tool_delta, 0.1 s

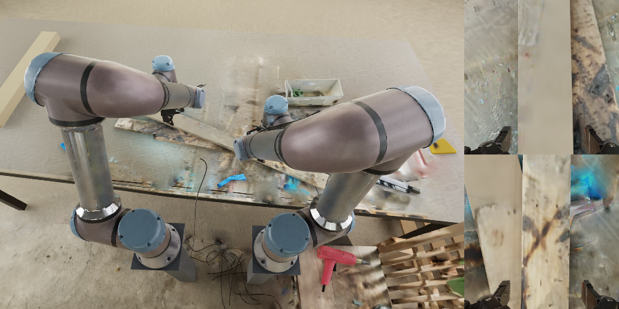R 163 926 579, 1 100 0, -44 0 -90, 88. L -243 927 775, 0 100 -1, -44 -1 -90, 88. Camera 976, 2 85 53, 100 -2 0

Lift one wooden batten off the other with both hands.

R499500507500500500500 L500499508
